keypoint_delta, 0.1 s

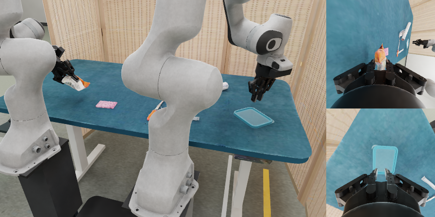R 394 485 945, -7 100 6, -88 -3 -48, 26. L -418 472 1085, 73 66 -19, 63 -75 -18, 30. Camera 576, 0 50 87, 100 0 0

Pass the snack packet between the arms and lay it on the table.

R529519509519500485508502486 L476532514500494490502496491
